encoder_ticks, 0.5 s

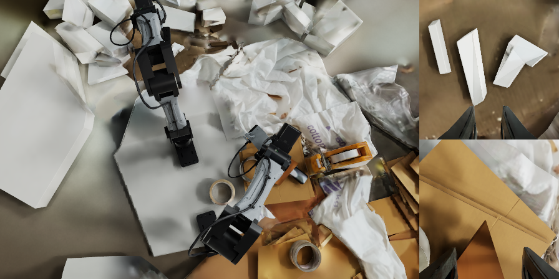R joints 38 95 68 -43 -3 -79, 284 45 119, 23 24 -94, 85 43 32, 51. L joints 88 103 76 -50 5 14, 28 566 107, 10 21 -97, 96 -29 4, 22. Camera 20 -84 1113, 7 22 -97, 95 -30 0
2484,3131,2818,1558,2015,1149,51,3047,3215,2907,1477,2109,2207,22

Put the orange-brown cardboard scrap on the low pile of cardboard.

2487,3129,2794,1556,2012,1147,52,2840,3048,2938,1297,2224,2292,23
